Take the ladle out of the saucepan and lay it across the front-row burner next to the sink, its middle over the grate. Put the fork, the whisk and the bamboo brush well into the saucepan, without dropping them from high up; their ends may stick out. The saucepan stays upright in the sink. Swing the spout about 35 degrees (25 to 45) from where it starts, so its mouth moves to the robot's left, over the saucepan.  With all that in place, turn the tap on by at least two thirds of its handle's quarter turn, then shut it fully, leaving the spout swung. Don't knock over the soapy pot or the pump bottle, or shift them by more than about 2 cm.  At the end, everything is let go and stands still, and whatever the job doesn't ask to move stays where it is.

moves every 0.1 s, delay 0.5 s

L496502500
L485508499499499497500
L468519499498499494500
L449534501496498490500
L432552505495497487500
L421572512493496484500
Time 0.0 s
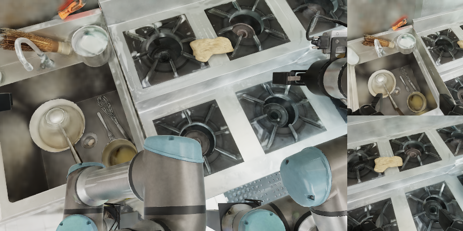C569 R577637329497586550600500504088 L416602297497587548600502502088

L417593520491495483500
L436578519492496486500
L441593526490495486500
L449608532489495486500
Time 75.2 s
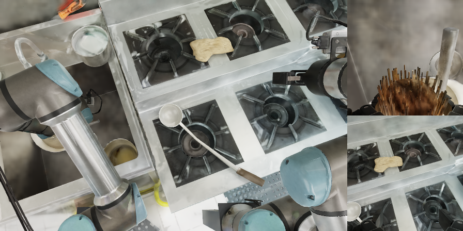C569 R577637329497586550600500504088 L377802362478598496515500401088

hold
L501494500
L502488500
L504482500
L504478500
L505476500
L505475500
L505474501
L505477501
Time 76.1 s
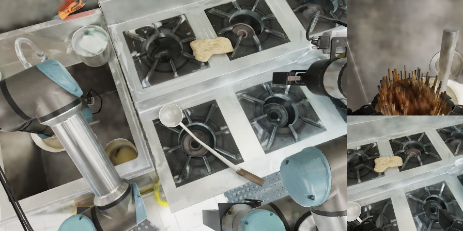C569 R577637329497586550600500504088 L377800362478597497514500401088

L504483501
L502489500
L501493500
L501496500
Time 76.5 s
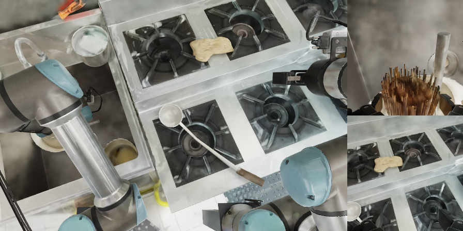C569 R577637329497586550600500504088 L379795362478597497514500401088

L500497500
hold
hold
hold
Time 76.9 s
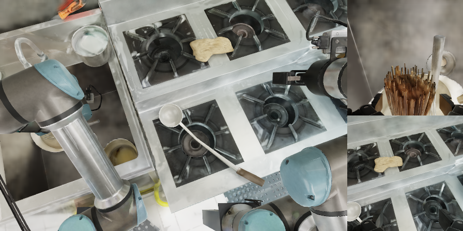C569 R577637329497586550600500504088 L379791363478597497514500401088

hold
hold
hold
hold
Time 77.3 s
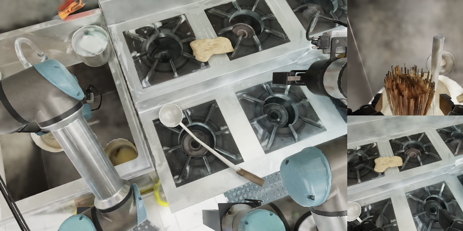C569 R577637329497586550600500504088 L380791363478597497514500401088

L500500501501501500500
L499498503501503501500
L498493507503507502500
L497488512505512503500
L496482518506517505500
L495475523508522507500
L495468527509526510500
L495461530510530513500
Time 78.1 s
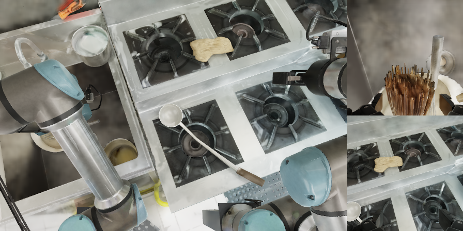C569 R577637329497586550600500504088 L379790363478597497513500401088

L495454532511533515500
L495447534511536518500
L496440534511538521500
L498434533511540525500
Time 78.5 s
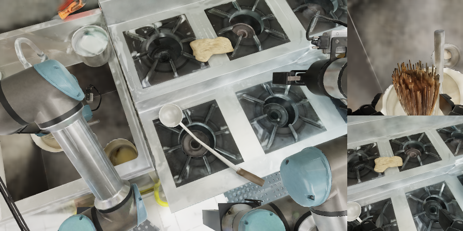C569 R577637329497586550600500504088 L378786367473596506498506400088

L500428531510540528500
L502423529510540531500
L504418525509539534500
L506415521508538537500
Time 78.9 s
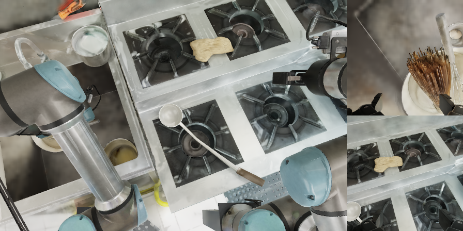C569 R577637329497586550600500504088 L377774375465591523470513406088

L509413516507536539500
L511412512507533541500
L513412507506530541500
L515414503505527541500
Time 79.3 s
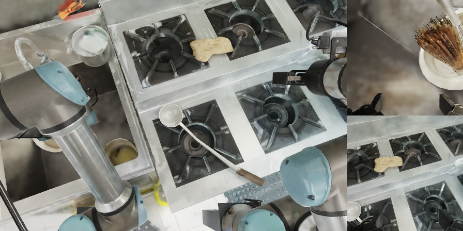C569 R577637329497586550600500504088 L376757382457579544438509422088

L516417498505524541500
L517421495504521539500
L517427492504518537500
L517434490503514534500
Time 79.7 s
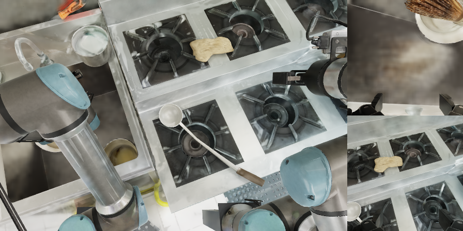C569 R577637329497586550600500504088 L378736386450560562418489444088

L516442489503511531500
L514451490502509526500
L512461491502507521500
L509472493501505515500
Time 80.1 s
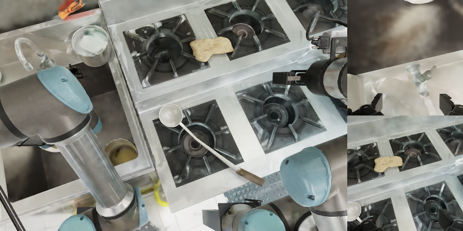C569 R577637329497586550600500504088 L382717386447540575416463460088

L506482496501503510500
L504490498500502506500
L502495499500501503500
L502497500
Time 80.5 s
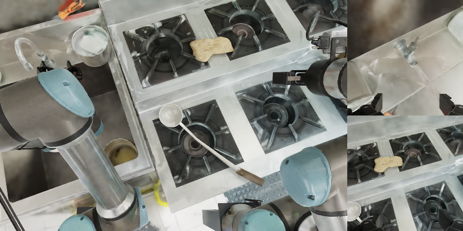C569 R577637329497586550600500504088 L385703383446525580424444467088

L501498500
hold
hold
hold
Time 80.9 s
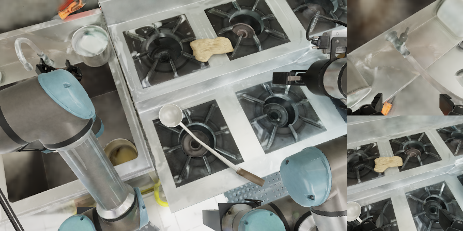C569 R577637329497586550600500504088 L386699382446520582428438468088

hold
hold
L495500498500500500460
L489499496500500500460
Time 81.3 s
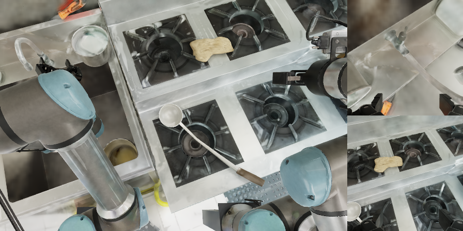C569 R577637329497586550600500504088 L387699382446520582429437468088

L483498494500500500460
L479497493
L478496492500500500469
L477496491500500500485
L479496492
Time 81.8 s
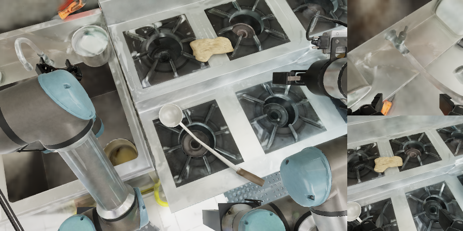C569 R577637329497586550600500504088 L386699382446520582429438469088

L479496492
L479496492
L478496492
L477496492
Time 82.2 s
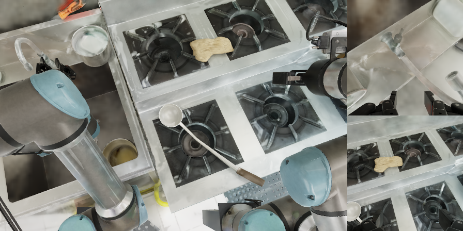C569 R577637329497586550600500504088 L382698381447520582428438469048

L476496491
L476496491
L479496492
L479497494
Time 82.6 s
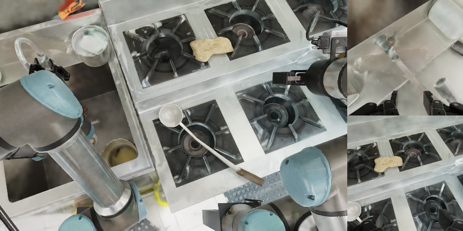C569 R577637329497586550600500504088 L377697379447520582428438469044

L481498495
L481499497
L482500498
L483500498
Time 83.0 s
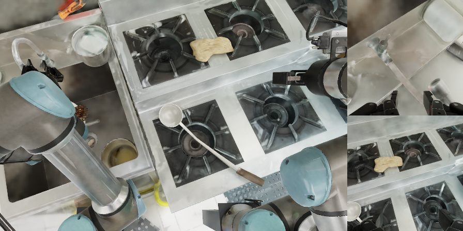C569 R577637329497586550600500504088 L371696377447520582428438469044

L485500499
L486501499
L487501499
L488501499
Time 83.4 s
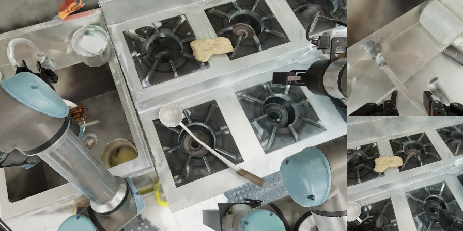C569 R577637329497586550600500504088 L367696376447520582428438469044

L489501499
L490501499
L491502499
L492502499
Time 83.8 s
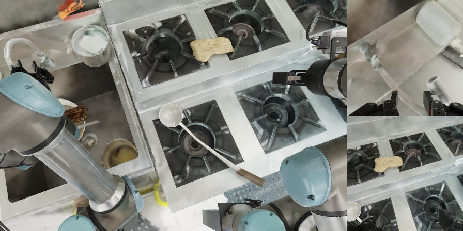C569 R577637329497586550600500504088 L364695375447520582428438469044

L492502499
L493502500
L493501500
L494501500
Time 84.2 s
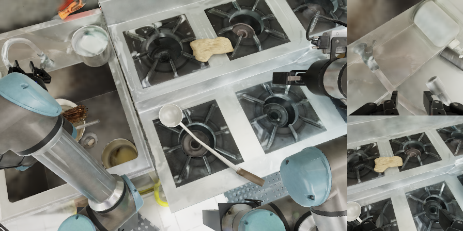C569 R577637329497586550600500504088 L361695375447520582428438469044

L494501500
L495501499
L495501499
L495502499
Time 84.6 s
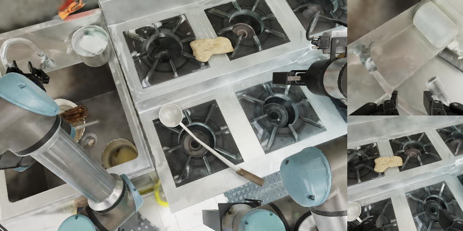C569 R577637329497586550600500504088 L360695375447520582428438469044

L494502500
L494502500
L494502500
L494501500
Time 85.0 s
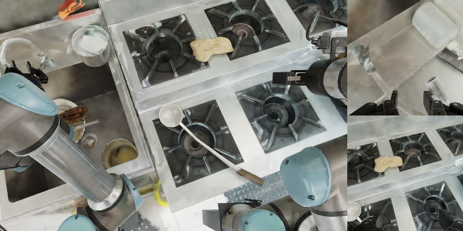C569 R577637329497586550600500504088 L359695375447520582428438469044

L496501500
L497501500
L498501500
L498501500
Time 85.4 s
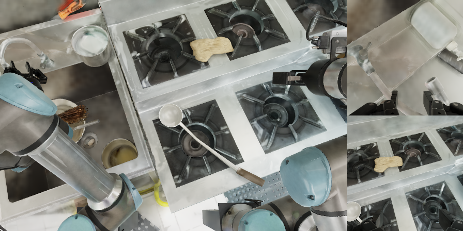C569 R577637329497586550600500504088 L358695375447520582428438469044

L498501500
hold
hold
hold
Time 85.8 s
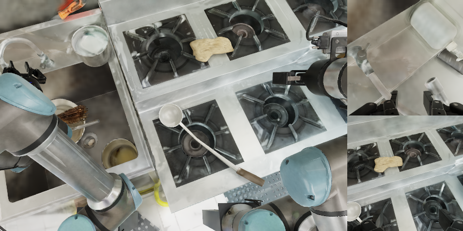C569 R577637329497586550600500504088 L357695375447520582428438469044

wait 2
L501507503499501502500
L501524513495505508500
L502549524491511517500
L506575533486517525500
L510594536484521530500
L515598532484522531500
L515585524487518527500
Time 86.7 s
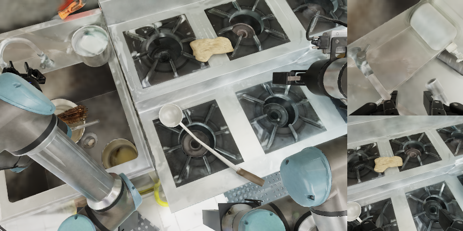C569 R577637329497586550600500504088 L356697375447520582429437469044

L512560515491513519500
L508537508495508512500
L505519504498504506500
L503509502499502503500
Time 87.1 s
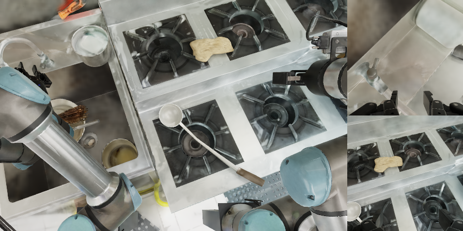C569 R577637329497586550600500504088 L358715383455520587440421487044

L501503501
hold
hold
hold
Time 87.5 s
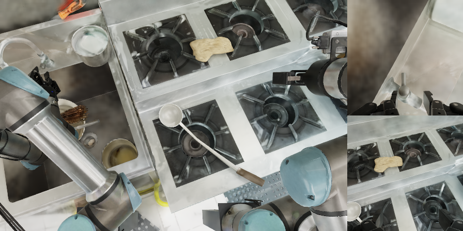C569 R577637329497586550600500504088 L360729387461520590452412499044

hold
L499500503500500500494
L498501505500500500494
L497502508500500500494
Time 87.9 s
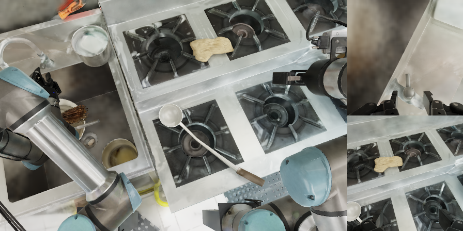C569 R577637329497586550600500504088 L361730387461520590454411500044

L497503509
L497503509
L497503508
L497503507
L497503507
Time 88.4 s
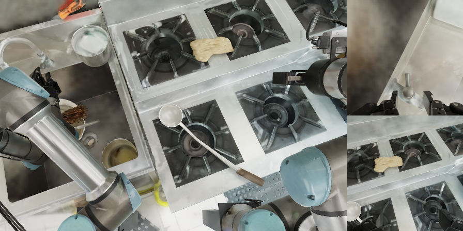C569 R577637329497586550600500504088 L360730388461520590454411500040

L497502506
L497502506
L498502505
L498502505
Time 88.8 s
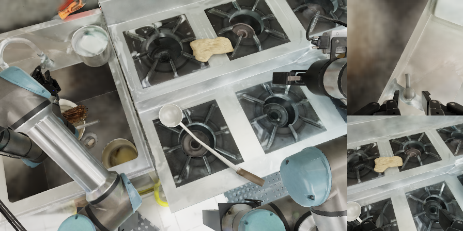C569 R577637329497586550600500504088 L360730390461520590454411500038

L498502504
L498502504
L498502504
L498502504
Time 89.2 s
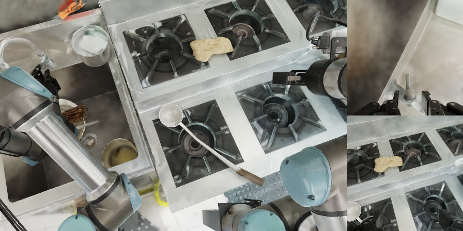C569 R577637329497586550600500504088 L359731391461520590454411500038

L499502503
L499502503
L499502503
L498502503
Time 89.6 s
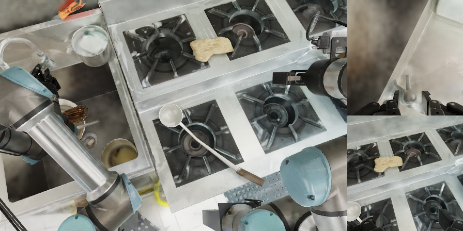C569 R577637329497586550600500504088 L359731392461520590454411500038

L498502503
L498502503
L499501503
L499501502
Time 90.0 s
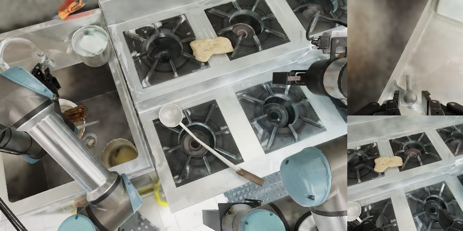C569 R577637329497586550600500504088 L358731393461520590454411500038

hold
hold
hold
hold
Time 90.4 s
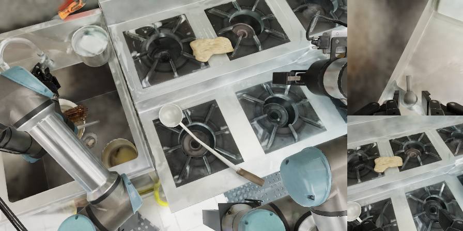C569 R577637329497586550600500504088 L358731394461520590454411500038

L500501500500500499462
L500501500500500499462
L500500500500500500462
hold
L500500500500500500475
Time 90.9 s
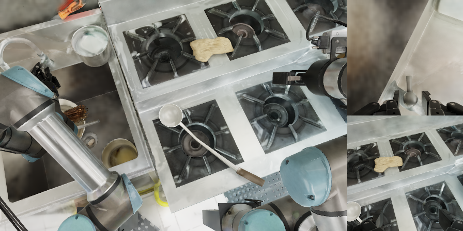C569 R577637329497586550600500504088 L358731394461520590454411500038

L500500500500500500477
L500500500500500500477
L500500500500500500477
hold
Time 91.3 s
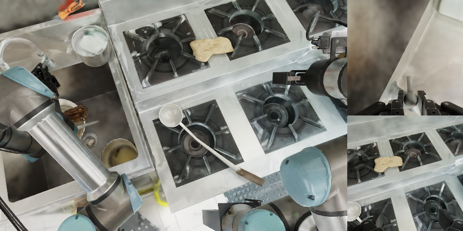C569 R577637329497586550600500504088 L358732394461520590453412499024

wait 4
L500500500500500499490
L500500500500500497490
L500500500500500496490
L500500500500500494490
L500500500500500492490
L501500500500500491490
L501500500499500489490
L501500500499501488490
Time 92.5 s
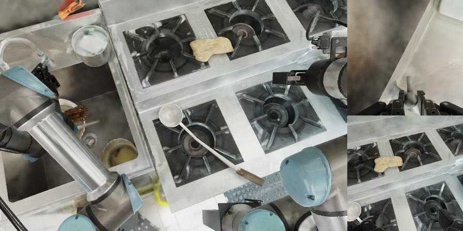C569 R577637329497586550600500504088 L358732394461520590452412499024

L501500500499501487490
L501501500499501485490
L501501500499501484490
L501501500499501483490
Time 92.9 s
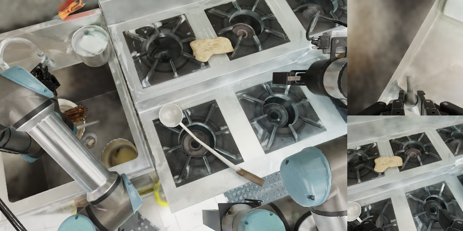C569 R577637329497586550600500504088 L358732394463523590447415499024

L501501500499500482490
L501501500499500482490
L501501500499500482490
L501501500499501482490
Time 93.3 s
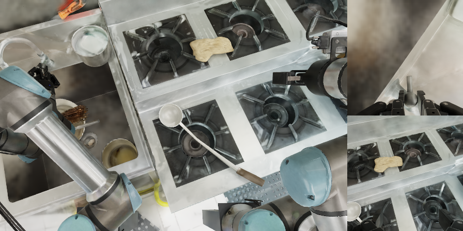C569 R577637329497586550600500504088 L358732394466527590438422500024

L501500500499501482490
L501500500499501482490
L501500500499501482490
L501500500500500482490
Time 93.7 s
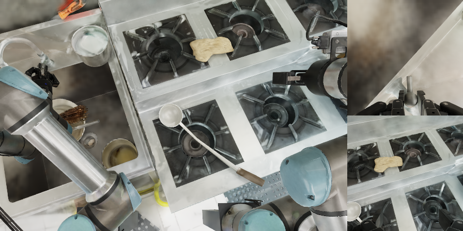C569 R577637329497586550600500504088 L358732394470532590427432500024

L501500500500500482490
L501500500500500482490
L501500500499501482490
L501500500499501482490
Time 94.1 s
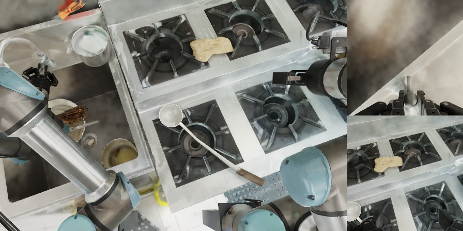C569 R577637329497586550600500504088 L358732394476537590418443501024

L501500500499501482490
L501500500499501482490
L501500500499501482490
L501500500499500482490
